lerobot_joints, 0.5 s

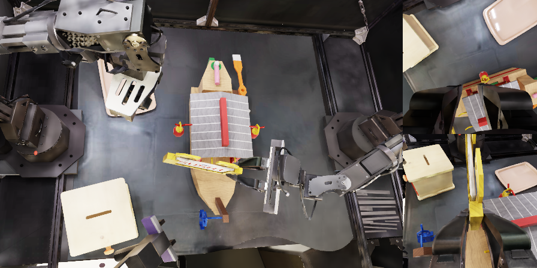R joints 30 1 21 -76 41 89, -134 14 242, 22 88 -43, 98 -20 10, 13. L joints -5 -15 -3 2 109 -164, -14 204 334, 2 0 -100, 93 -36 2, 18. Camera -255 197 861, 31 -18 -93, -4 -98 18
{"right_j1.pos": 30.1, "right_j2.pos": 1.1, "right_j3.pos": 20.9, "right_j4.pos": -75.9, "right_j5.pos": 41.4, "right_j6.pos": 89.3, "right_grip.pos": 24, "left_j1.pos": -5.3, "left_j2.pos": -14.6, "left_j3.pos": -3.5, "left_j4.pos": 1.8, "left_j5.pos": 108.7, "left_j6.pos": -163.6, "left_grip.pos": 33}

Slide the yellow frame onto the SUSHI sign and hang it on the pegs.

{"right_j1.pos": 34.7, "right_j2.pos": -3.1, "right_j3.pos": 33.7, "right_j4.pos": -86.6, "right_j5.pos": 35.9, "right_j6.pos": 102.0, "right_grip.pos": 0, "left_j1.pos": -4.1, "left_j2.pos": -25.4, "left_j3.pos": 14.2, "left_j4.pos": 1.8, "left_j5.pos": 102.1, "left_j6.pos": -164.7, "left_grip.pos": 34}
